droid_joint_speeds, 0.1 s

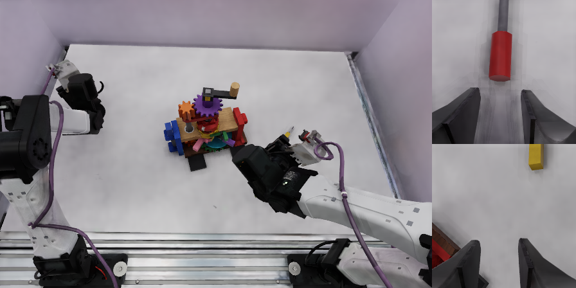R joints 48 81 37 -14 63 78, 295 -181 101, 83 -42 -38, -55 -75 -37, 26. L joints 4 124 62 38 -37 -15, 509 436 34, 68 65 -33, 69 -72 0, 29. Camera -2 3 704, 46 -3 -89, 0 -100 3

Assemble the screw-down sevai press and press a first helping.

[-0.27, 0.59, 0.19, 0.09, -0.05, -0.39, 0.69, 0.00, 0.00, 0.00, 0.00, 0.00, 0.00, 0.66]
